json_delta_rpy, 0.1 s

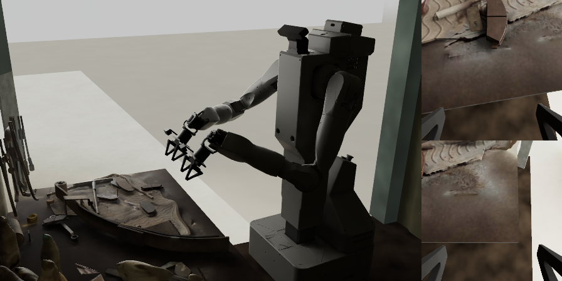R 632 -247 72, 68 6 -73, -2 -100 -10, 89. L 636 -50 59, 67 -12 -74, -17 -98 0, 89. Base. Camera 1313 1622 876, -41 -85 -34, -90 43 0

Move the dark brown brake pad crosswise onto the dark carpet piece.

{"base": {"forward": 4.6, "left": -1.8, "turn_left": 0.2}}
